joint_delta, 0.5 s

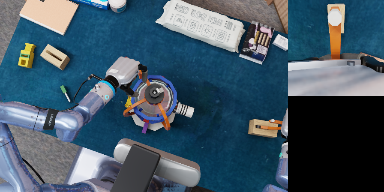R joints 57 -42 -14 -99 -44 46 -23, 471 -460 225, 3 -17 -98, 98 18 0, 9, tips -22 91 129, -27 119 129, -29 84 76, -47 87 73, -63 88 64. L joints -68 -53 -53 -126 138 -63 -118, 405 63 308, -18 -70 -69, 98 -11 -14, 41, tips 33 78 135, 38 138 133, 36 85 76, 53 87 71, 71 91 66. Camera 214 -22 1363, 16 6 -99, 35 -94 0

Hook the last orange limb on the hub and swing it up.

R528574506479479443531491t500500500 L500500500500500500500506i500500500
